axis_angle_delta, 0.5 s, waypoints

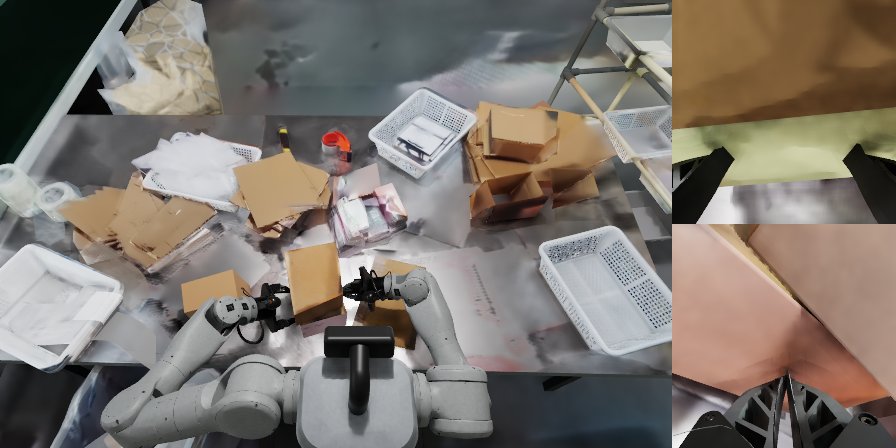R 387 39 96, 9 90 -42, 66 26 70, 4. L 342 182 99, 38 -69 -61, -92 -29 -25, 82. Camera -149 24 1281, 56 2 -83, 2 -100 -1

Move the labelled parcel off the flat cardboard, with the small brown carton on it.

right position: -0.8 2.9 -0.4; rotation: 0.61 -0.01 0.80 2.5
left position: -0.4 0.6 -0.2; rotation: -0.95 -0.32 -0.08 1.5
